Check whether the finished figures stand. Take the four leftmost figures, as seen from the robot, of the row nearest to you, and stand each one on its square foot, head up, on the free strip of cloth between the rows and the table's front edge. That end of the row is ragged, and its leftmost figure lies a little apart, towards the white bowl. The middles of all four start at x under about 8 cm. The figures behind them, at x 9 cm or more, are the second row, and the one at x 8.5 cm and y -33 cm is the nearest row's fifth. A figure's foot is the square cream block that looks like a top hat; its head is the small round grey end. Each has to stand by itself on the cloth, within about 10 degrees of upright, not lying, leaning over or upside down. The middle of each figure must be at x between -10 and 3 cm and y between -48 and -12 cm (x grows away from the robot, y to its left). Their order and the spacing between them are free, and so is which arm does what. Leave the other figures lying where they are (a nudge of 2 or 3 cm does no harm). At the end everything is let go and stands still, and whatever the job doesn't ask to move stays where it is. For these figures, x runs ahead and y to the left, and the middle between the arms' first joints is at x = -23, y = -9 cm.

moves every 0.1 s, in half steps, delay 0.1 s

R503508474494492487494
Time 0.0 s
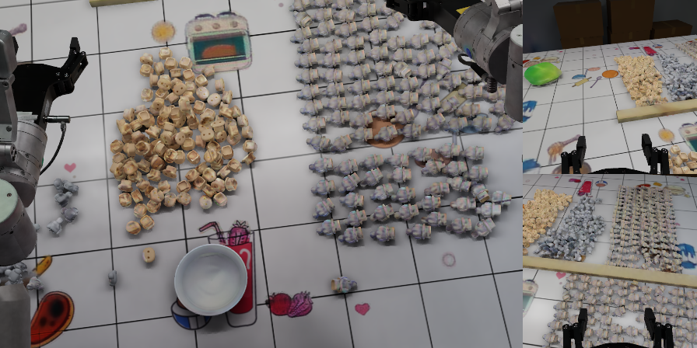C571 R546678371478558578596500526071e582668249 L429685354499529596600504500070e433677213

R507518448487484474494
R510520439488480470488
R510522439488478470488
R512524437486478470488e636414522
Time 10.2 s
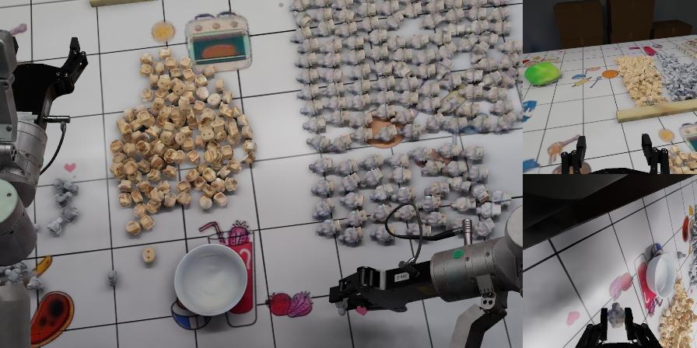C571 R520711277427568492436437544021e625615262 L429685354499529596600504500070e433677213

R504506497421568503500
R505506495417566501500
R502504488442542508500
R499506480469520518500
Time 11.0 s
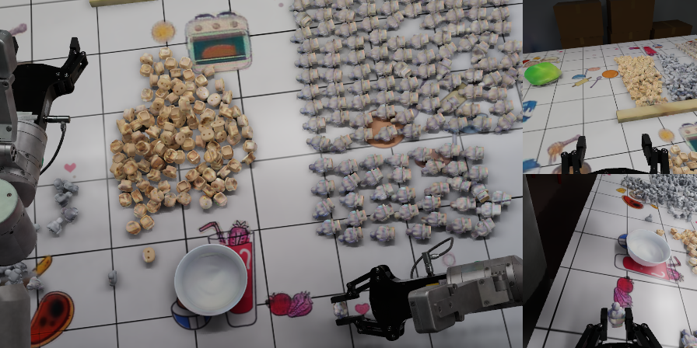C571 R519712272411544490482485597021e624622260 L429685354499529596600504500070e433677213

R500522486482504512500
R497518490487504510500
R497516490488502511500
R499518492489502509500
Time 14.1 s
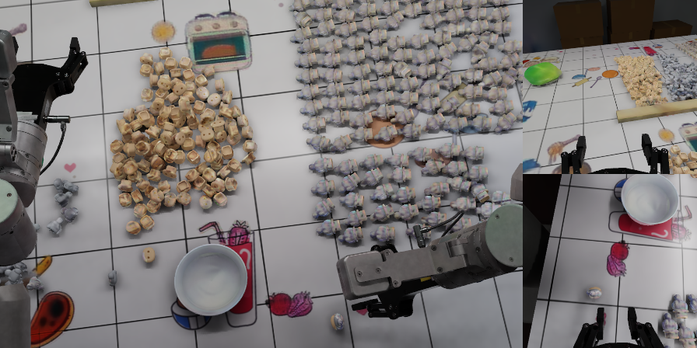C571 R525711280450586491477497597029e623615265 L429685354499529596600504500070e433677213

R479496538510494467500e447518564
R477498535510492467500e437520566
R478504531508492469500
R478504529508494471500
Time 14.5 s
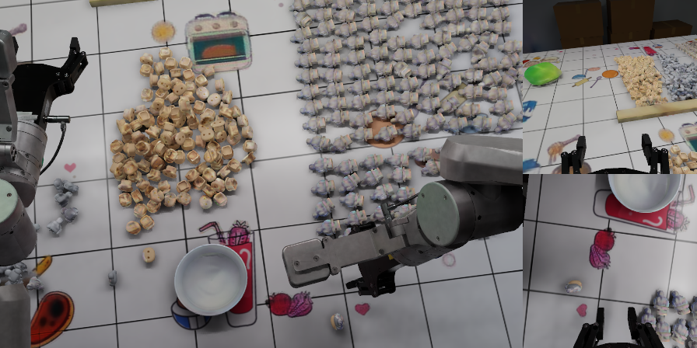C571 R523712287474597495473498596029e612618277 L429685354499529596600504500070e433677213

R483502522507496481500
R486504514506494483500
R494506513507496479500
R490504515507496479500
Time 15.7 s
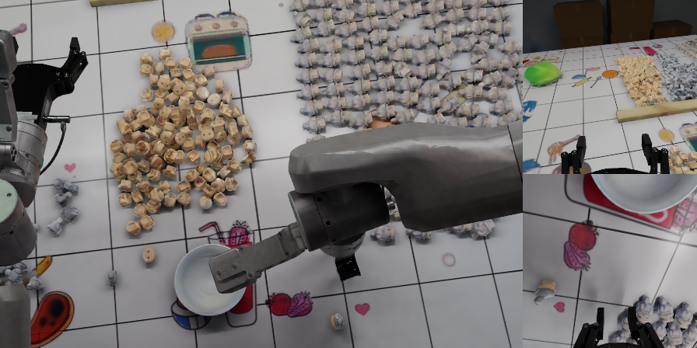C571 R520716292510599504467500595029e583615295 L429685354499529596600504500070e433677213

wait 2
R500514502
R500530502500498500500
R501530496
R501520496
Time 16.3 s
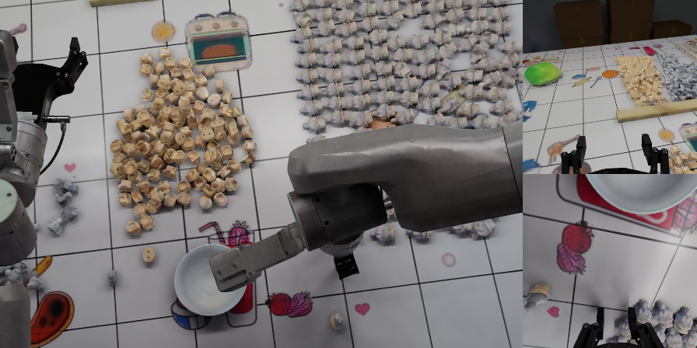C571 R521720293510599504467499594029e582616295 L429685354499529596600504500070e433677213

R497510504e487488506
R495504509e485478508
R493498519
R494498517
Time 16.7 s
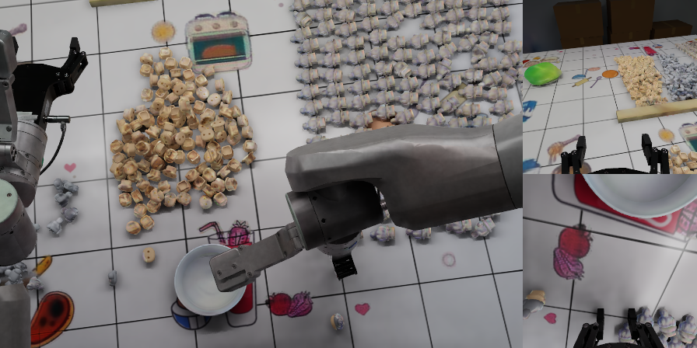C571 R520721295510599504467499594029e581614296 L429685354499529596600504500070e433677213

R509500511
R521500511
R521500495e508478501
R513500478e504482501
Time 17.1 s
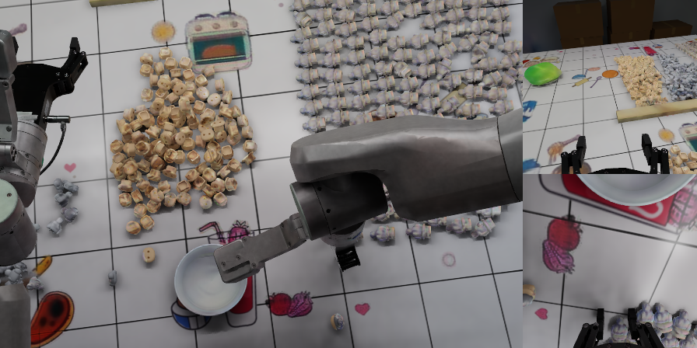C571 R522721296510599504467500595029e581613296 L429685354499529596600504500070e433677213

R506498485
R504498484
R504498482
R505500478
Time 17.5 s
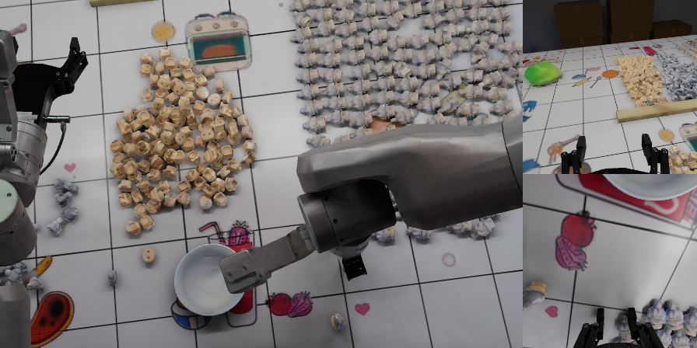C571 R523721293510599505466499594029e581610296 L429685354499529596600504500070e433677213

R504502482e494484503
R504502497498492502500e481462509
R504498513500480500500
R508496519502478498500
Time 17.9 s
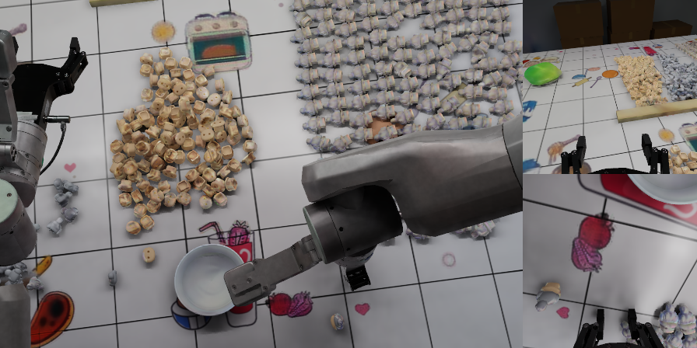C571 R524721291509600503461500592029e580607297 L429685354499529596600504500070e433677213

R506498517502480500500
R505498511502490500500
R503498504
hold
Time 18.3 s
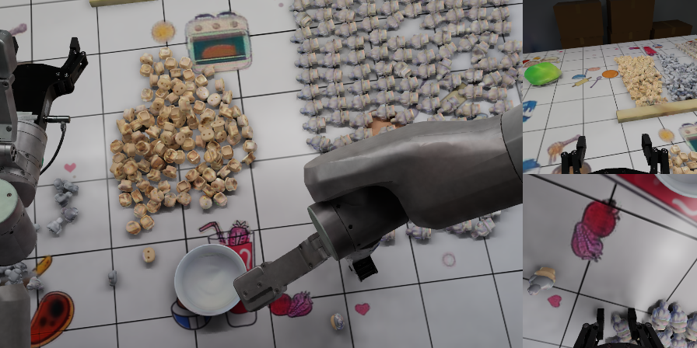C571 R525721293509599505453499588029e576602298 L429685354499529596600504500070e433677213

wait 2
R500500502503488492500
R499498506508476483500
R502496514513470482500
R508498517514470484500
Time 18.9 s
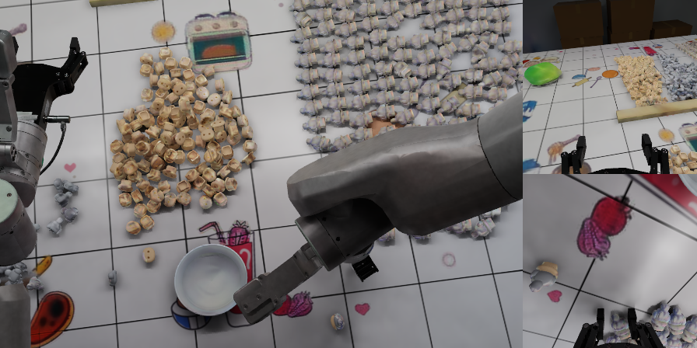C571 R526721294517598512442500581029e569600299 L429685354499529596600504500070e433677213

R514498516515470482500
R515498512515470482500
R507498507509482491494e480502499
R502500500502494498494e502506500
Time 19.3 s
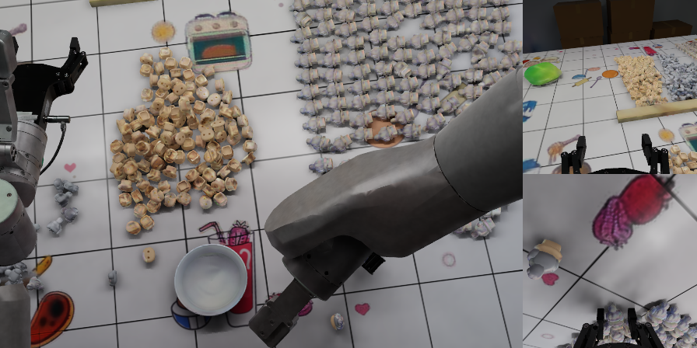C571 R528720298523594526427499569027e561598299 L429685354499529596600504500070e433677213

R501502496498500500489
R501502496498500500491
R500502498500500500494
R500502498500500500495
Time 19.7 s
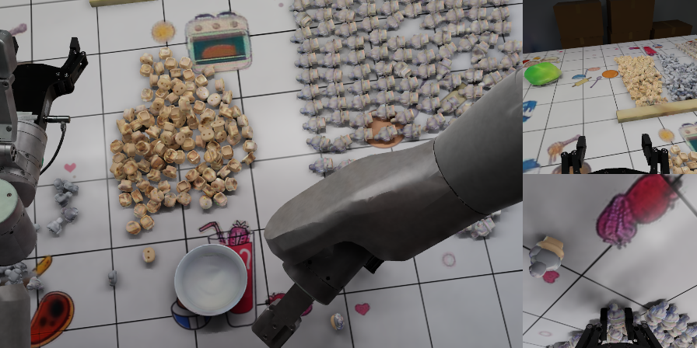C571 R528720298523594525427499569021e564597299 L429685354499529596600504500070e433677213

R500502498498500500495
R501490494492506513505
R500480488484512528500
R504474488481516534500
R505474491484516532500
R506476487484516532500e626510466
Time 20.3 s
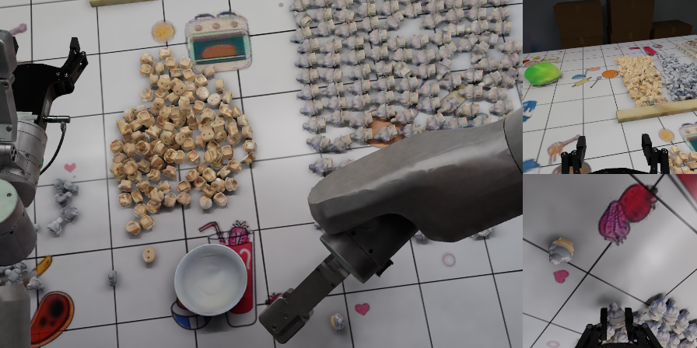C571 R528717294504599511434494575021e580596296 L429685354499529596600504500070e433677213

R506478485483516534500e629522457
R509486475481518534500
R509490475482516532500
R507492475482516532500
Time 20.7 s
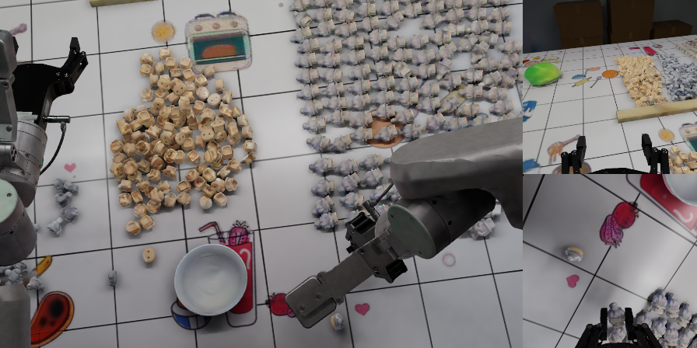C571 R528713289480598499444489582021e602598287 L429685354499529596600504500070e433677213

R509494475482516532500e592538430
R510498473482516532500e587546423
R512502469480518532500
R514506470482516532500
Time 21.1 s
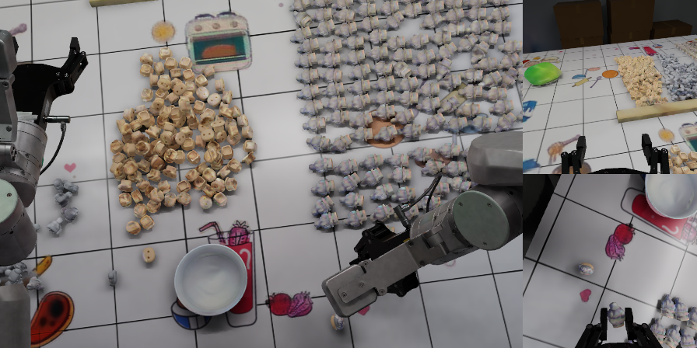C571 R528711283456589489454488588021e617603275 L429685354499529596600504500070e433677213

R512506473482516532500
R514510472480516530500
R511512475482516530500e529532451
R511514475482516530500e522534459
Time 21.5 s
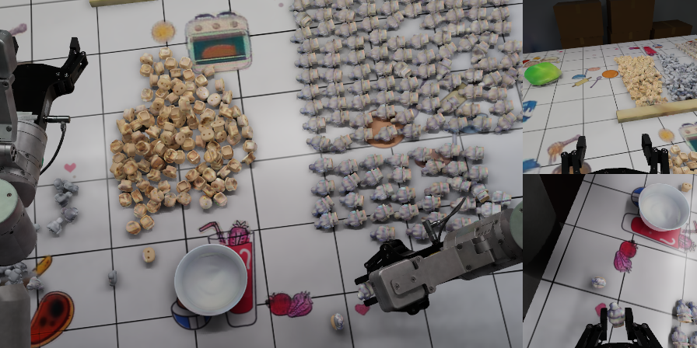C571 R528711278435574484466490593021e624608266 L429685354499529596600504500070e433677213

R514518472480516530500
R512520473480514530500
R511522477480514528500
R508518485488508515500
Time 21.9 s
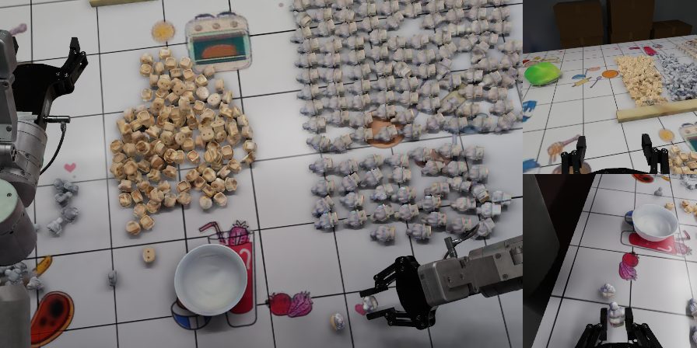C571 R530713274418554483478496597021e625614262 L429685354499529596600504500070e433677213

R506518487490506515500
R499512490487508520500
R506520489487508518500
R504518488487506518500e486542500
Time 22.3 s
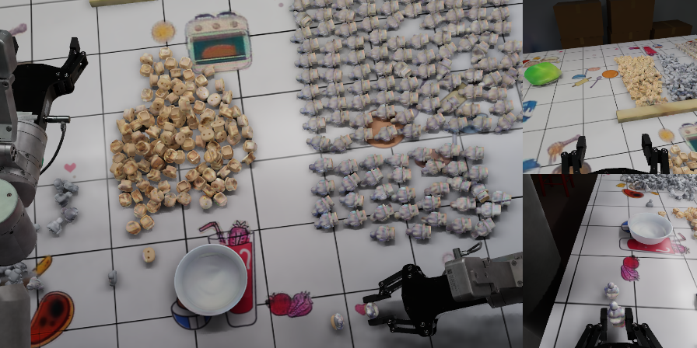C571 R530715273410542484483501599021e623620264 L429685354499529596600504500070e433677213

R501520490487508520500e484548500
R499520490487508520500
R502516488491504509500
R501508494
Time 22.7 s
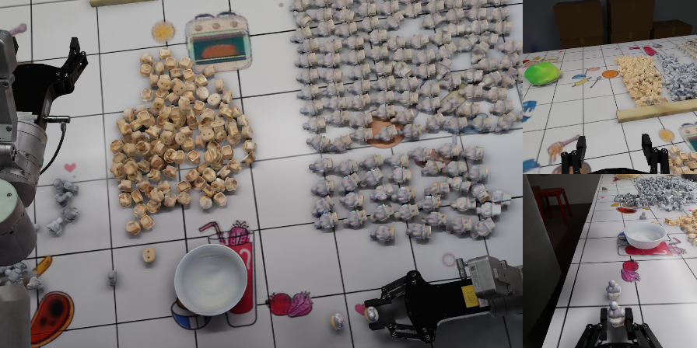C571 R531718272405529486488507599021e620626264 L429685354499529596600504500070e433677213

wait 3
R498502500
R500504500
R500502500500500500516
R500500500500500500516
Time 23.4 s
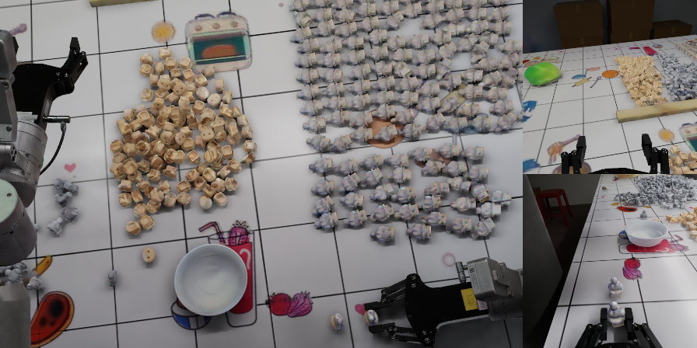C571 R531718271405529486488507599025e620627264 L429685354499529596600504500070e433677213

R498500500500500500511
hold
hold
hold
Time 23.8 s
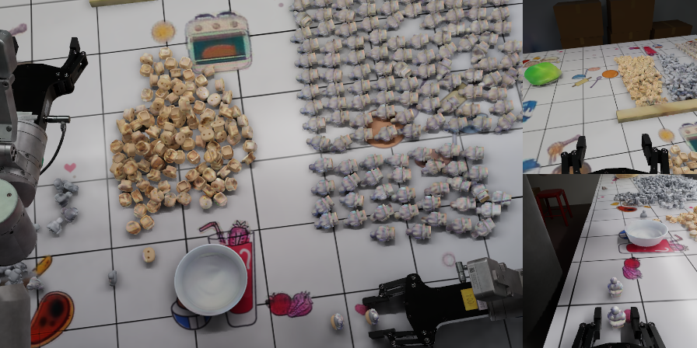C571 R530718271405529486488507599036e621625263 L429685354499529596600504500070e433677213

hold
R510486501506496487500
R522472503510494471500
R524460517513496465500
R519460523513496465500
R512464528512496467494
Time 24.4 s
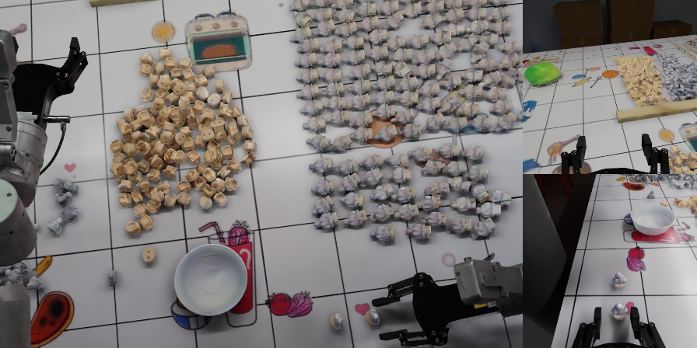C571 R535714271417553484484505599036e627615259 L429685354499529596600504500070e433677213

R508470533512496467494
R503476539512494467494
R499478540512494467500
R494484544514494468500
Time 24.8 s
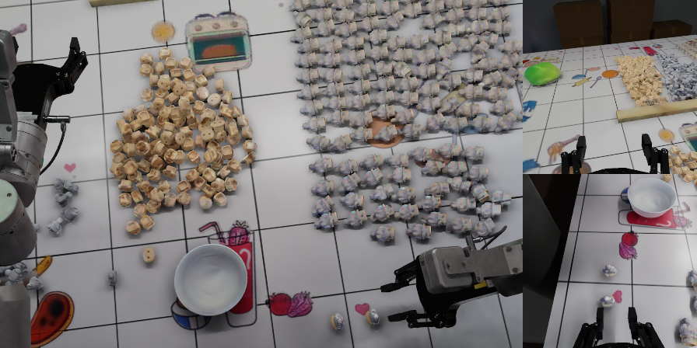C571 R537711277434574486482503598029e629609257 L429685354499529596600504500070e433677213

R490486543512492467500
R488492543512492467500e478506541
R486494545512492467500e471510551
R485500538510492467500
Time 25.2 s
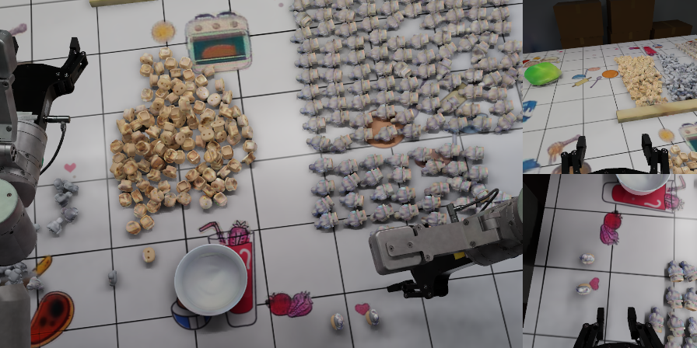C571 R536711286456589491478500598029e625608264 L429685354499529596600504500070e433677213

R483504538511492465500
R485500524507494481500
R485500520506494483500
R497506524507496475500
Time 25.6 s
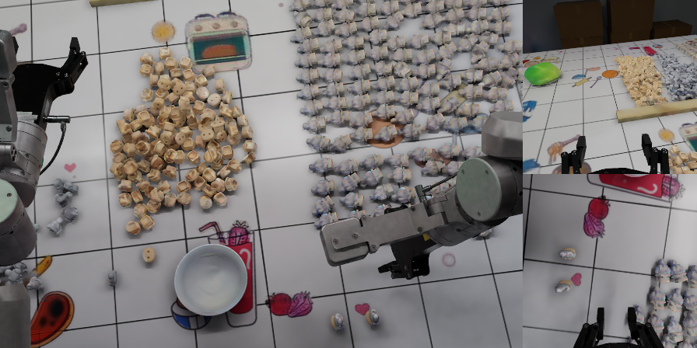C571 R535712292475597494475499597029e617609275 L429685354499529596600504500070e433677213

R489504521507494481500
R491504519506494483500
R496506518505496480500
R494506515505496480500
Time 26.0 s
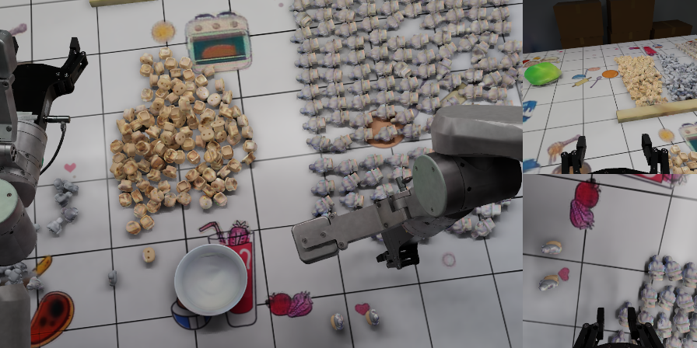C571 R534713295489599498472499596029e609609282 L429685354499529596600504500070e433677213

R494506511504496484500
R495508507507494481500
R499510510508494473500
R495508505507494477500
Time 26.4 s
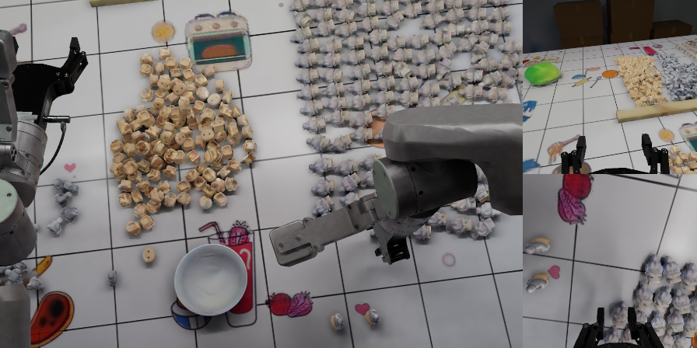C571 R534715297505600502469500595029e600610288 L429685354499529596600504500070e433677213

R495504505503496490500
hold
R501500504
hold
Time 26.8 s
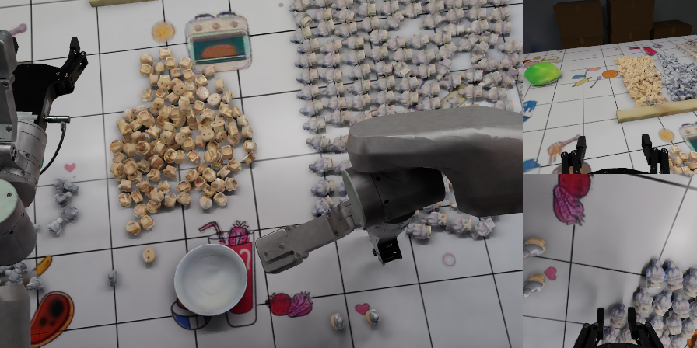C571 R533716297509599503468500595029e594610291 L429685354499529596600504500070e433677213

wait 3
R490500497
R481500491
R485516492
R495534495
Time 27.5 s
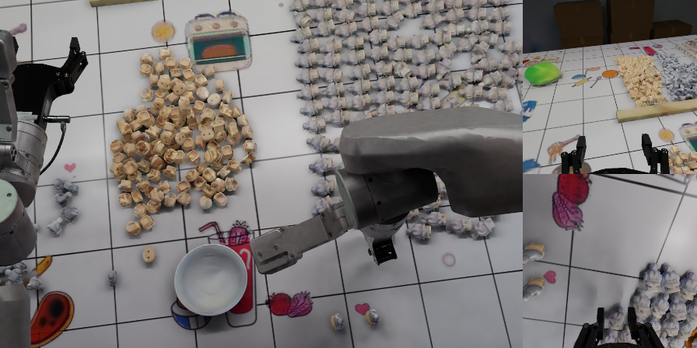C571 R531716297509599504468499595029e593611292 L429685354499529596600504500070e433677213

R501530496
R501520494
R498510500e487492506
R498506502e487486508
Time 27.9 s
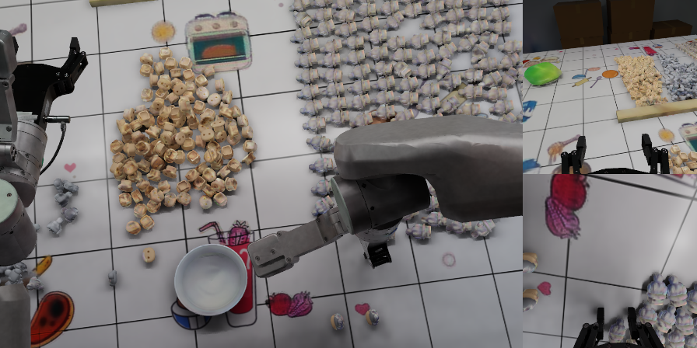C571 R531721296509600503468501595029e592613292 L429685354499529596600504500070e433677213

R507498511
R515498510
R521500507
R523500507
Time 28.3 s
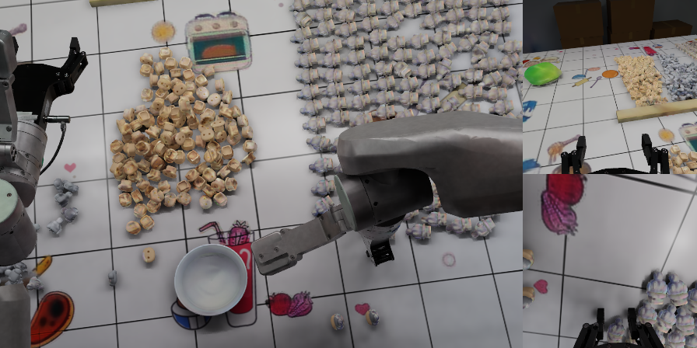C571 R533721298509599503467500595029e590611293 L429685354499529596600504500070e433677213

R523498507506502489500
R521496507509502477500e453486520
R508498501510498469500e422492528
R503496508513496465500
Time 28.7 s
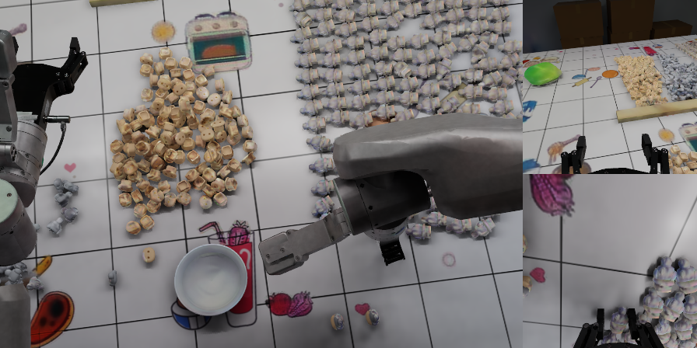C571 R538721299524597508469500595029e585609295 L429685354499529596600504500070e433677213

R494500501507498481494
R497496508505496493494
R499498504502498498489
R500500500500500500492
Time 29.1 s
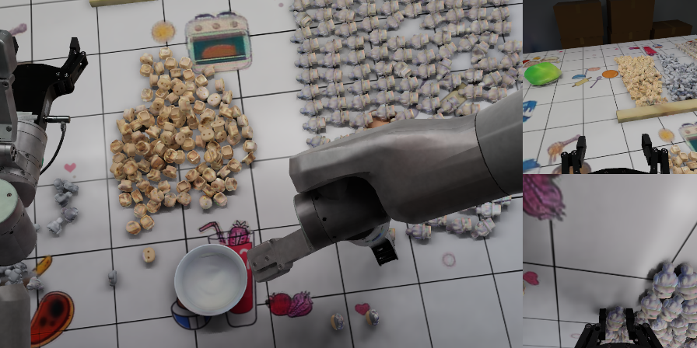C571 R537720300532594511468499595021e574605298 L429685354499529596600504500070e433677213

R500500500500500500494
R500500500500500500495
R500500500500500500495
R501488494498500518505
R499476490495500534500
R506470489495502538500
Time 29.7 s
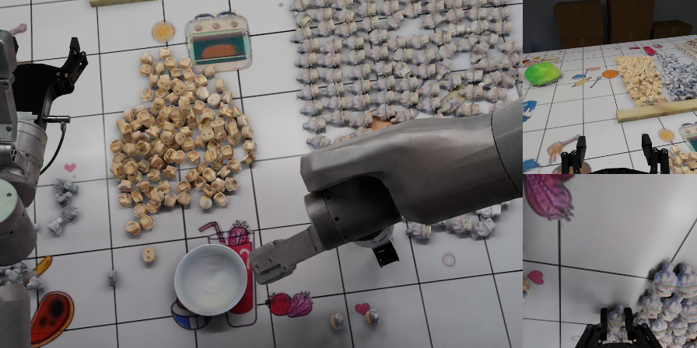C571 R536719298520597510467498594021e582603296 L429685354499529596600504500070e433677213

R508472487497502540500
R513478480495502540500
R513480476495502538500
R514482474495502538500
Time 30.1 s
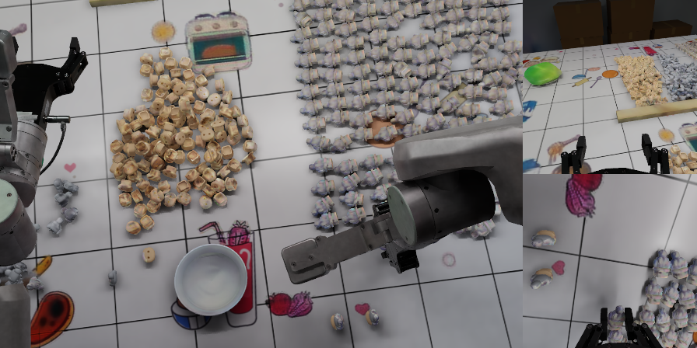C571 R536714294491599506468491594021e603599286 L429685354499529596600504500070e433677213

R514486472495502538500e607516411
R516490470495504538500e602530401
R515496462491506539500
R517500462491504539500
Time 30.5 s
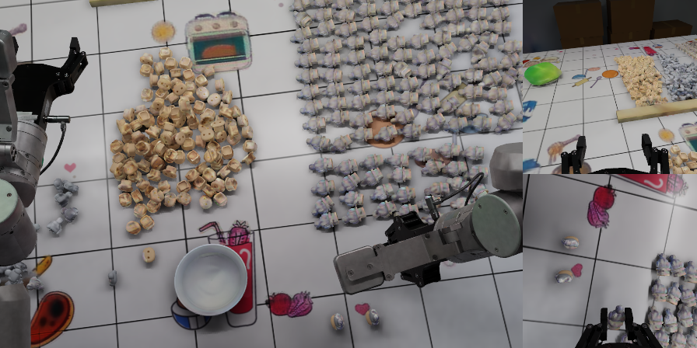C571 R537711288463593502471486595021e621601269 L429685354499529596600504500070e433677213

R517504466493504537500e557526407
R519508466493504537500e544530415
R519512462491504537500
R521516464491504535500
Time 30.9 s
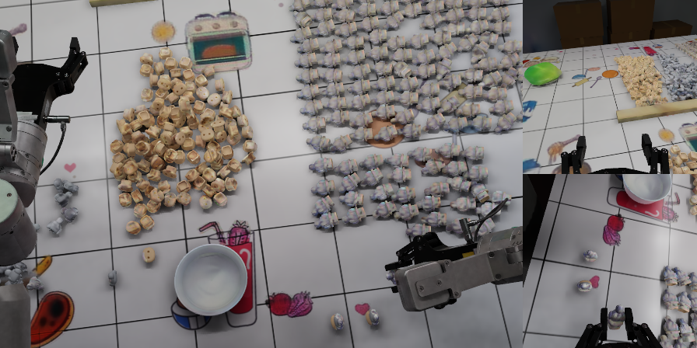C571 R538710282437578499475481595021e630605255 L429685354499529596600504500070e433677213

R518518468493502535500
R518522470493502535500e501528492
R516522470492500533500e496536503
R512522473493500519500
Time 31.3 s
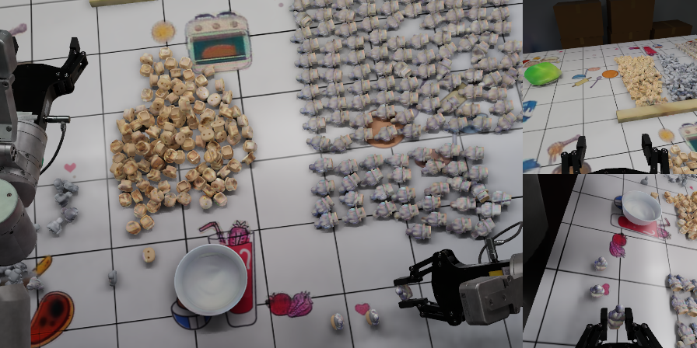C571 R540711278420559497481478596021e631608252 L429685354499529596600504500070e433677213

R507522479494500517500
R502514484495500524500
R506520483495500522500
R504520484495498524500
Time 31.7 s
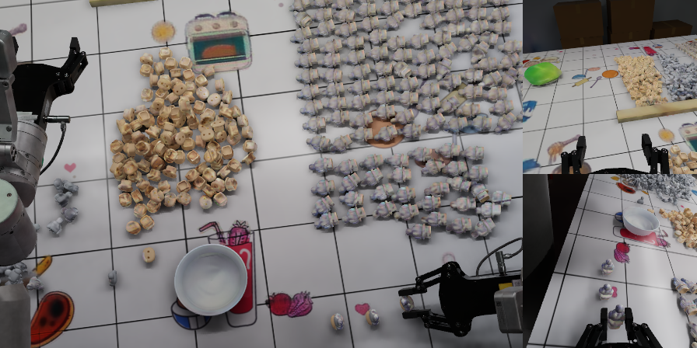C571 R541714275410543496486478597021e628615256 L429685354499529596600504500070e433677213

R502520486495498524500
R502524488495498524500e476560511
R500518488496498514500e486542500
R502514488
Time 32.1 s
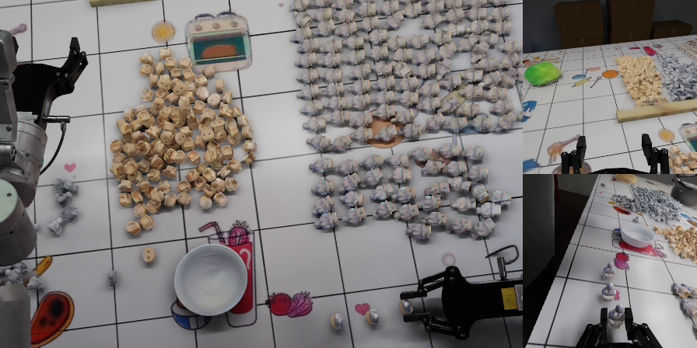C571 R542717274404529495488478597021e624623260 L429685354499529596600504500070e433677213

R501504494
hold
hold
hold
